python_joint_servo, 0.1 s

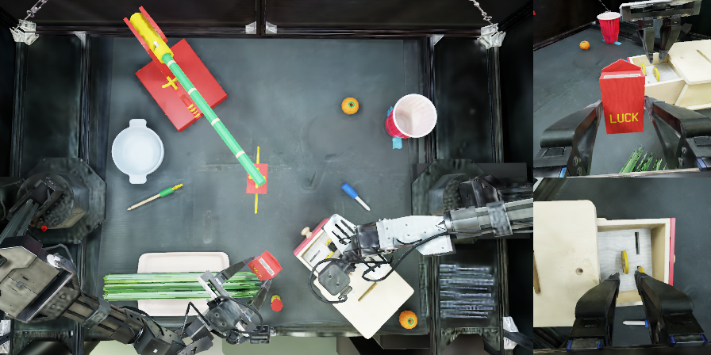R joints 13 -11 42 17 43 -42, -114 -171 109, -26 23 -94, 70 72 -2, 17. L joints -43 26 12 81 73 -126, -149 2 146, 61 -73 -30, -77 -64 -1, 49. Camera -6 4 1005, 6 -2 -100, 0 -100 2
right.servo_j([0.229, -0.200, 0.728, 0.301, 0.755, -0.740])
right.gripper.move(0.017)
left.servo_j([-0.746, 0.450, 0.211, 1.409, 1.277, -2.207])
left.gripper.move(0.049)

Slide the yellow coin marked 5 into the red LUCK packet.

right.servo_j([0.238, -0.166, 0.738, 0.314, 0.722, -0.760])
left.gripper.move(0.006)
